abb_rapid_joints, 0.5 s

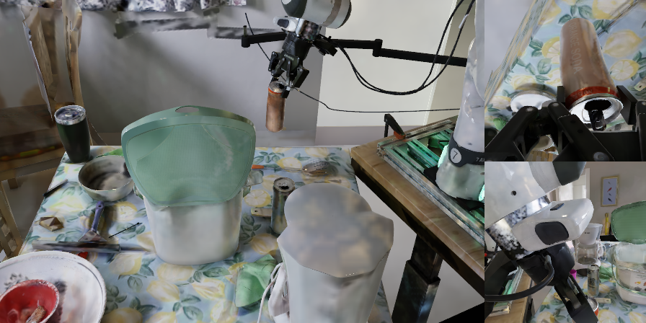R joints -35 10 -26 -133 49 142 -110, 308 -446 227, 42 6 -91, -17 98 -1, 55. Camera 979 734 1010, -34 -72 -61, -91 42 0
MoveAbsJ [-35.4,9.7,-26.3,-133.2,48.8,141.6,-109.6], vmax, fine, tool0;
g_MoveTo 54.8;

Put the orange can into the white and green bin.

MoveAbsJ [-32.9,-3.0,-26.3,-126.4,28.6,123.3,-100.3], vmax, fine, tool0;
g_MoveTo 54.0;
